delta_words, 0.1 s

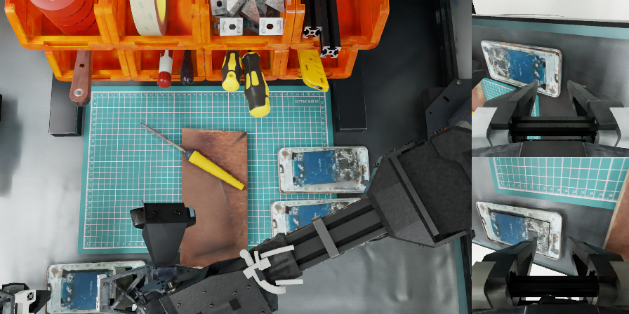R -129 651 -85, -40 92 0, 92 40 3, 40. L -295 646 -107, 42 91 0, -91 42 -4, 39. Camera 689, 3 98 18, 100 -3 0

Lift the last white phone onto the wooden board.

R left 1 up 3 away 1 tipaway 0 open 1 L left 1 down 1 away 2 tipaway 1 close 1
